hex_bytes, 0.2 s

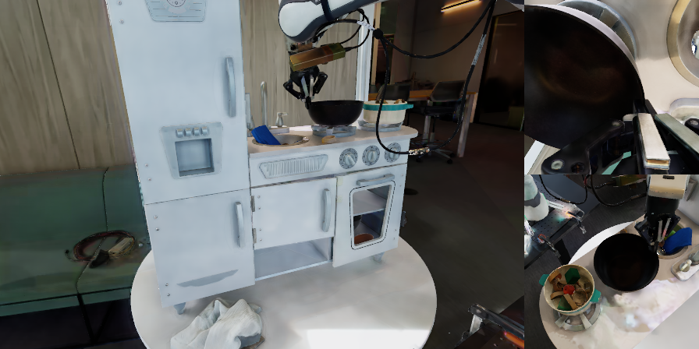R 135 83 899, 17 92 35, -96 22 -14, 4. Camera 176, -1 32 95, 100 4 0

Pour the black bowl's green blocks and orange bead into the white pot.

8017FB7FF800800800FEA
